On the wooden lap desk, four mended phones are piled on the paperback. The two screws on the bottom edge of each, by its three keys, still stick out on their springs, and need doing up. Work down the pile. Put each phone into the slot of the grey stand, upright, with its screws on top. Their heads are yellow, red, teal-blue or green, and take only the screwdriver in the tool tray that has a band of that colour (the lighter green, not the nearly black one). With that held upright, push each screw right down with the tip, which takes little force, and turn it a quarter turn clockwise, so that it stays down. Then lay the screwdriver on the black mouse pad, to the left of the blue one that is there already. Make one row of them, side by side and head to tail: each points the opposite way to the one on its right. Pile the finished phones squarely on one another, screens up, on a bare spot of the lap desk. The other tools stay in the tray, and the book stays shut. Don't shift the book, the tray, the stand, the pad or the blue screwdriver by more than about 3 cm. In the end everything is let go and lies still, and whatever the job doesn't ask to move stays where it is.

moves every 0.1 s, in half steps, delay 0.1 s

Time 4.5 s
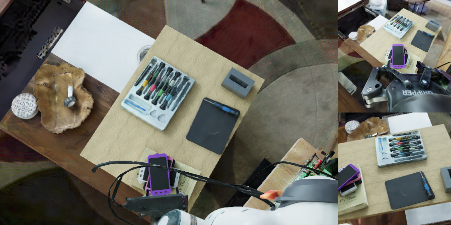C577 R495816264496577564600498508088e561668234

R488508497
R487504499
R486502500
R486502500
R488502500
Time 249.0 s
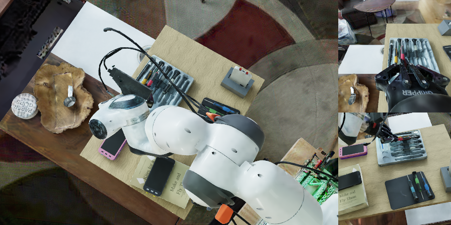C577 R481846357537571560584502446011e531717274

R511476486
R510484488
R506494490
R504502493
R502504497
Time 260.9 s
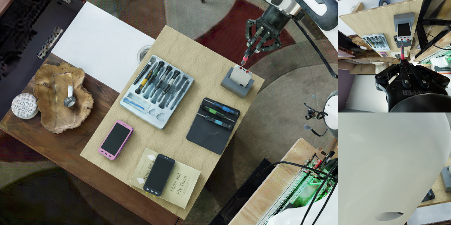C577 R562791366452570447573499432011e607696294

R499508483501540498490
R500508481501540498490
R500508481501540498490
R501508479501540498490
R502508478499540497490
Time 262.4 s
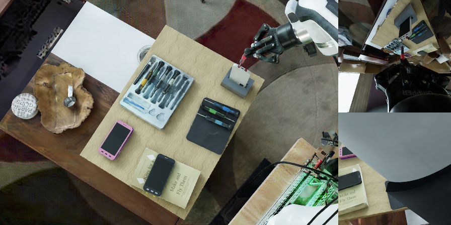C577 R561791367429569489515500401011e606677275

R509506475499540497490
R510506473497542498490
R509506475497542498490
R507506474497540498490
R507506474498540496490
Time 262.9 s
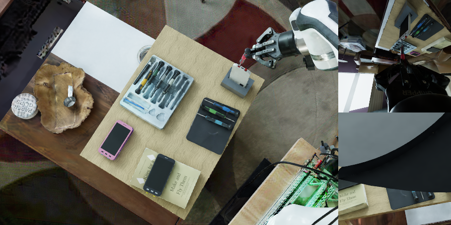C577 R562791366428569506492500400011e603672268

R507506474498540496490
R507506474498540496490
R507506474498540496490
R507506474497540498490
R507506474497540498490
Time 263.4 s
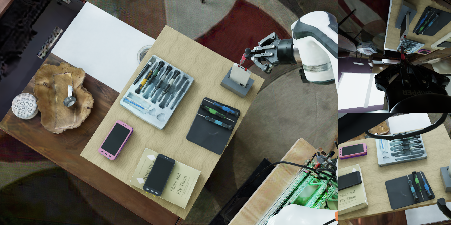C577 R561791366431569522469500405011e599669263

R507506474497540498490
R506506473498540496490
R506506473498538496490
R506506473498536496490
R507504474498536496490
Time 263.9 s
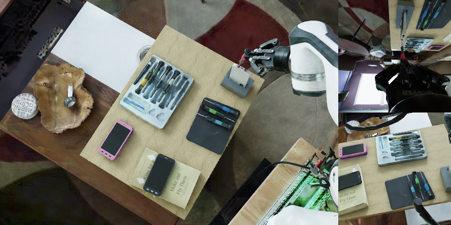C577 R561791366438569537448499414011e595667258

R510504478498530496490
R510502478498524496490
R511498479498516496490
R512492481499510497490
R511486483498508499490
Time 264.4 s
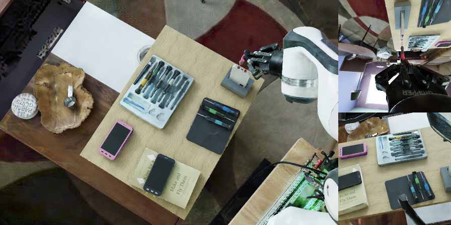C577 R561791365444570544437499422011e592665254

R510482485498508499490
R510482485498506499490
R508482484
R508486484
R506488483
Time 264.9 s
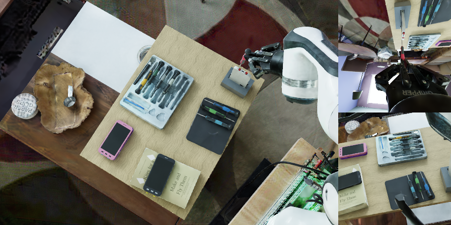C577 R561789365445570545436499423011e591665253

R506492483
R506494483
R506494483
R506494483
R507494485
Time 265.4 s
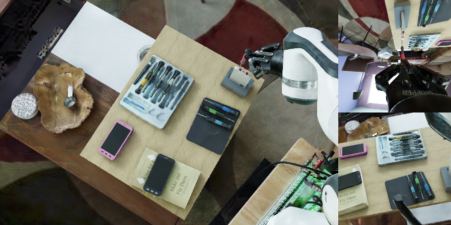C577 R561789364445570545436499423011e591665252

R504494490
R503496495
hold
hold
hold
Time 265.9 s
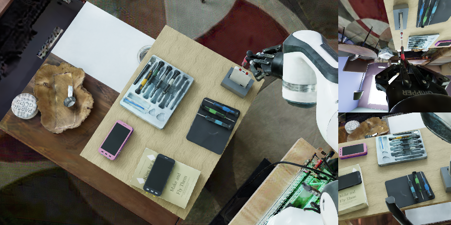C577 R562788362446571546435500424011e590664249

hold
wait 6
R499500502501492503490
R499498502502484501490
R502496504502470501490
R505494508502458501490
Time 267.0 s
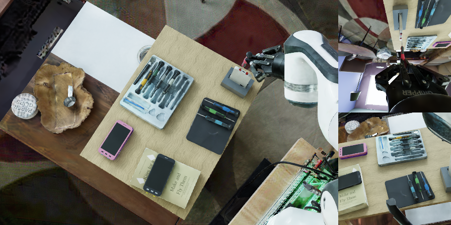C577 R562788361444571542439499421011e590664250

R507494512501452503490
R510496514501450503490
R509498515502450504490
R506498516502448504490
R504496517504446505490
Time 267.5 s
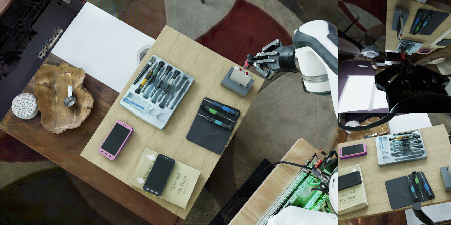C577 R563788360434572522467499405011e595666255

R503494518504444505490
R504494519505444508490
R503494521505444508490
R505494522505444508490
R505494522505442508490
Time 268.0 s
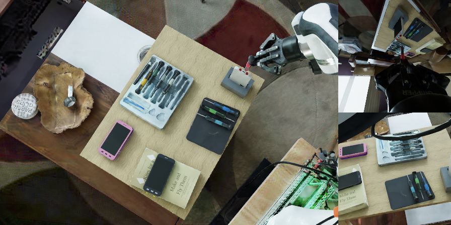C577 R564788359431572497502497400011e601670264

R502492523505442508490
R502490523505442508490
R499490523504442509490
R497490524504442509490
R495492526504442509490
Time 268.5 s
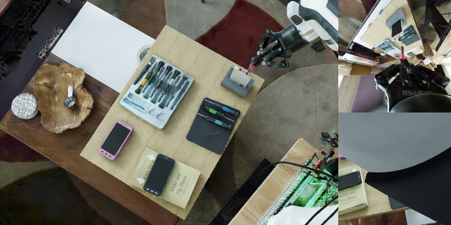C577 R566788358436572471538496407011e605677275

R494492525504442509490
R494492525505442510490
R494490525504442512490
R493490526502446511490
R493488526502450511490
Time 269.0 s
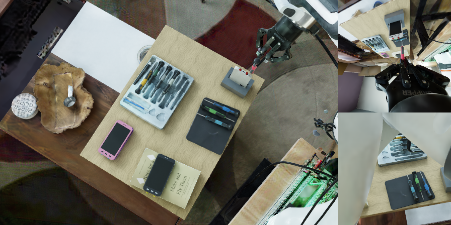C577 R568788358450571450568496427011e606685285

R490490527502462511490
R487490525504472512490
R488492523504482512490
R488494519504488512490
R488490516502492511490
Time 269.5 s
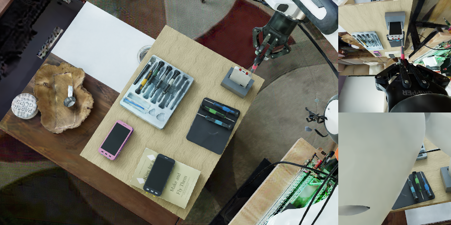C577 R569790359460571441580496441011e605692291

R486488515504494509490
R486486515504494509490
R484484514504496509490
R484484514504496509490
R484484514504496509490
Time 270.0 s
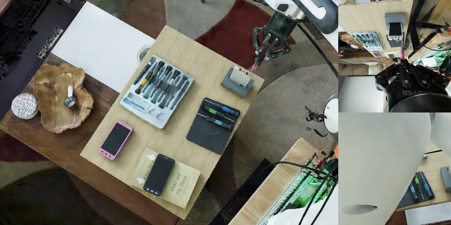C577 R569790359461570441581496442011e605693292

R485486512504496509490
R489490510502498508490
R492494505
R496498502
hold
